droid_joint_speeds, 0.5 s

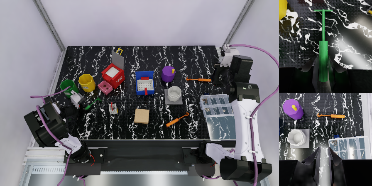R joints -7 62 73 -47 -6 -3, 296 -327 288, 81 0 -58, 0 -100 0, 11. L joints 36 88 34 -24 56 75, 259 343 19, 59 -60 -54, -71 -70 1, 16. Camera -176 11 952, 51 1 -86, 0 -100 -1

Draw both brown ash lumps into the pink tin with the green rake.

[0.00, 0.00, 0.00, 0.00, 0.00, 0.00, 0.88, 0.00, 0.00, 0.00, 0.00, 0.00, -0.01, 0.55]
